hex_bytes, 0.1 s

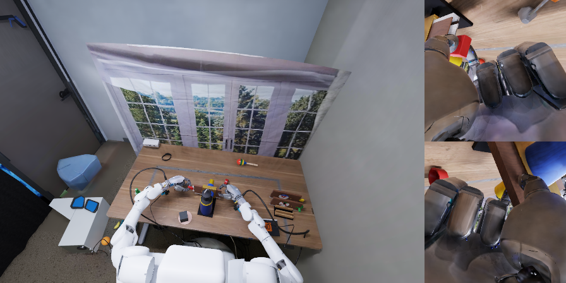R 86 1161 625, -75 64 16, -20 0 -98, 10, tips -40 -159 223, -38 -176 223, -17 -148 123, 4 -150 118, 19 -160 112. L -121 1186 667, 64 76 -13, 20 0 98, 9, tips -63 150 220, -64 168 221, -34 144 124, -13 145 122, 3 152 113. Camera 1280, 3 72 69, 100 -4 0

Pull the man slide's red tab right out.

800800800800800800FFF8008008008008008008008008008008008008008008008208007E3800800800FFF800800800800800800800800800800800800800800800
